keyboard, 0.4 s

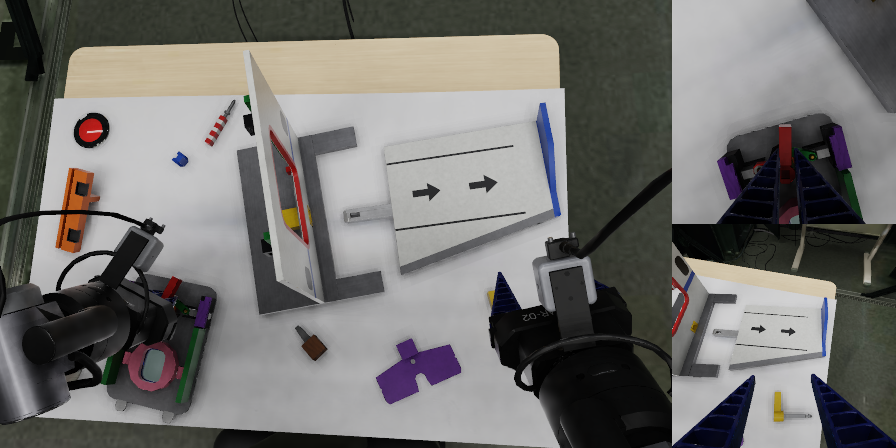R 120 655 84, -17 67 73, 97 0 23, 57. L -344 812 79, 14 94 30, 89 1 -45, 16. Camera 856, -13 97 21, 99 13 0

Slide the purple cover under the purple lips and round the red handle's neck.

R> a17 f14 s9 k6 e9 j3 L> a2 r19 s6 x2
